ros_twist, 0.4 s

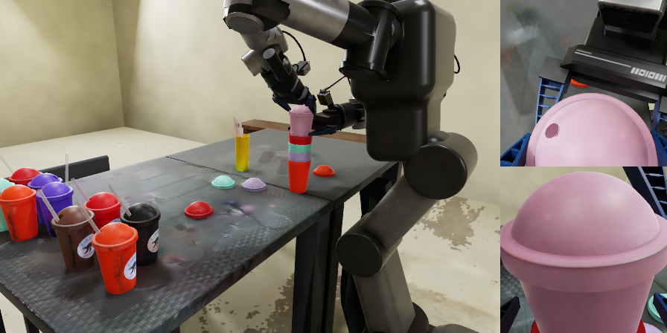R 280 6 212, 33 93 -15, 94 -33 0, 100. L 280 6 276, 0 -77 -64, -100 0 0, 85. Camera -309 1040 459, 58 -75 -30, -79 -62 1

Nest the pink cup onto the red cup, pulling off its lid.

right_twist: {linear: {x: 0.000, y: 0.000, z: 0.000}, angular: {x: 0.00, y: 0.00, z: 0.00}}
right_gripper: {position: 0.101}
left_twist: {linear: {x: 0.001, y: 0.001, z: -0.058}, angular: {x: 0.00, y: 0.00, z: 0.00}}
left_gripper: {position: 0.044}
